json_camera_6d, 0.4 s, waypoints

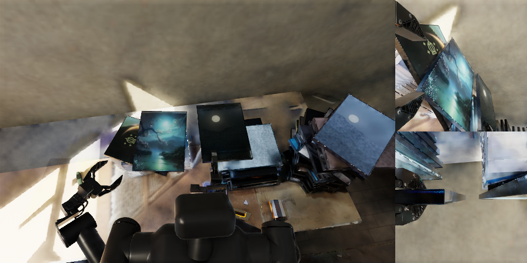R 83 115 1183, -3 -86 51, 1 -51 -86, 21. L -387 172 1069, 51 -54 67, 72 70 1, 91. Camera 1349, 1 -48 -88
{"right": {"position": [0.083, 0.115, 1.183], "rotation": [-0.999, 0.024, -0.026, 0.010, -0.509, -0.861], "gripper": 0.021}, "left": {"position": [-0.387, 0.172, 1.069], "rotation": [0.477, -0.476, -0.739, 0.717, 0.697, 0.014], "gripper": 0.091}}

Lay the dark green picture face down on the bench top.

{"right": {"position": [0.100, 0.107, 1.096], "rotation": [-0.943, 0.290, -0.165, 0.004, -0.483, -0.875], "gripper": 0.000}, "left": {"position": [-0.362, 0.179, 1.048], "rotation": [0.526, -0.210, -0.824, 0.575, 0.802, 0.162], "gripper": 0.083}}
